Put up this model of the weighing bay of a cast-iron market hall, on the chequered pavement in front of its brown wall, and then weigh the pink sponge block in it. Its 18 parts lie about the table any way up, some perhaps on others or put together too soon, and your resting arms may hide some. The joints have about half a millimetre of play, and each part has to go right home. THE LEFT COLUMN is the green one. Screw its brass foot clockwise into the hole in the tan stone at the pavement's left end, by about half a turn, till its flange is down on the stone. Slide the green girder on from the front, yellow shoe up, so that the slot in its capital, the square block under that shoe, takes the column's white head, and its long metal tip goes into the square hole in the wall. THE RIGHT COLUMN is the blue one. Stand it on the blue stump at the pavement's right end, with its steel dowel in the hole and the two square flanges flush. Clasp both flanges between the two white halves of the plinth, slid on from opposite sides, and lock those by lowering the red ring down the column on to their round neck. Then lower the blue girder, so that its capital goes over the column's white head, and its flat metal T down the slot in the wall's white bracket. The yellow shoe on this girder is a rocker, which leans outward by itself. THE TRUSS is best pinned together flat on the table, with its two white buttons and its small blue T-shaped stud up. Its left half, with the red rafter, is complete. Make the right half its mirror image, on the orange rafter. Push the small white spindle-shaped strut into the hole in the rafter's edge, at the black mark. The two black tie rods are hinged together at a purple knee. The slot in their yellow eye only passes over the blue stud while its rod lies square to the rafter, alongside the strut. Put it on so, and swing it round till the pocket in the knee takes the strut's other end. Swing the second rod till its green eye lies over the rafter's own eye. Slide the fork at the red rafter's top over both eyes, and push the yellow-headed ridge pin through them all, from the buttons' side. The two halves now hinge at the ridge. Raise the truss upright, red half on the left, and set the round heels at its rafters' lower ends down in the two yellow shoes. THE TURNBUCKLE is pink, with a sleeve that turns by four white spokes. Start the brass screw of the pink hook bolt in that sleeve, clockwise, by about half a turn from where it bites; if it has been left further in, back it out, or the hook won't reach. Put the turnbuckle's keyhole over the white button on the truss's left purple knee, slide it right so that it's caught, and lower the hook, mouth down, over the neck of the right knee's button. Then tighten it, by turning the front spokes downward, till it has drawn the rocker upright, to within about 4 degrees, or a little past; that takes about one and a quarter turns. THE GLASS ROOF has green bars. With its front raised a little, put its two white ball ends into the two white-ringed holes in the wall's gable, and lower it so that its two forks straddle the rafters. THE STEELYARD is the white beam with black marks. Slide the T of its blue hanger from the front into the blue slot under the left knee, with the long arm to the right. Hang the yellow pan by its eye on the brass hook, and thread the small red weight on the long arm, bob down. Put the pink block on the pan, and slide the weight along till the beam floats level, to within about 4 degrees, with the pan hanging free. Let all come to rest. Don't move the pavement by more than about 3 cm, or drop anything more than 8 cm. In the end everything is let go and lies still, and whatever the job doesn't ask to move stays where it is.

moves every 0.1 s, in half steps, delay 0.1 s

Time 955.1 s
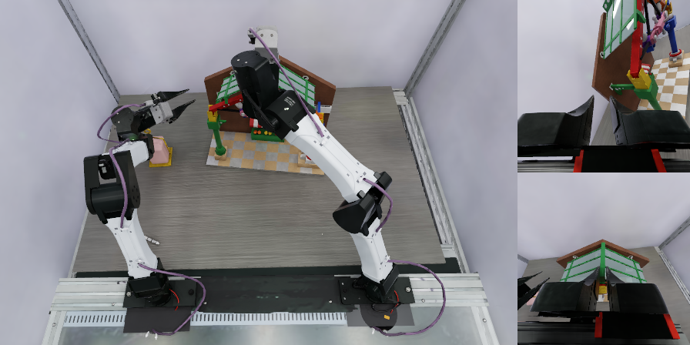C560 R501641409513517598599500487009 L447674420589483543543563435029

hold
hold
hold
R499502503
R499500504
hold
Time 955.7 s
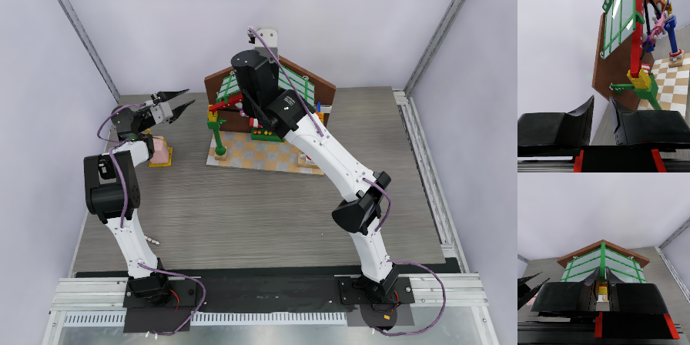C560 R501642409512517598599501487009 L447674420589483543543563435029

hold
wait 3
R498500501
R499500503
hold
hold
